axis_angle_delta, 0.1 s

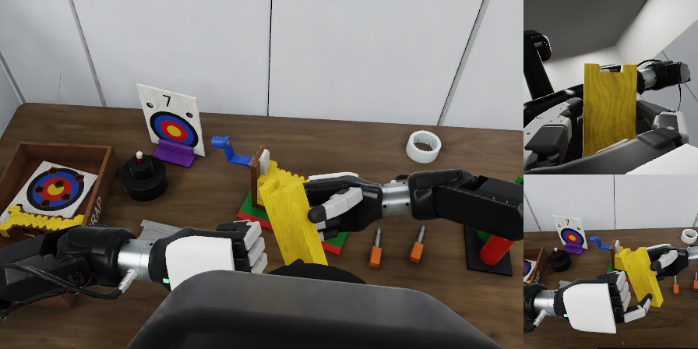R 357 -11 270, -59 65 48, 44 75 -49, 55, tips -5 102 187, -5 176 181, -14 122 115, -33 124 111, -52 128 109. L 293 20 265, 55 -69 -46, -58 -72 38, 74, tips 10 94 185, 8 186 179, 17 123 114, 36 124 110, 55 128 108. Camera -3 21 815, 61 2 -79, 4 -100 0

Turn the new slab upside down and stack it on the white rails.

right position: 0.1 0.1 0.6; rotation: 0.66 -0.70 -0.27 0.9; gripper: 3.8; thumb: 0.0 0.0 0.0; index: 0.0 0.0 0.0; middle: 0.0 0.0 0.0; ring: 0.0 0.0 0.0
left position: 0.2 0.1 0.1; rotation: -0.44 -0.07 0.89 0.4; gripper: 8.1; thumb: 0.0 0.1 0.0; index: 0.0 -0.1 0.0; middle: 0.0 0.0 0.0
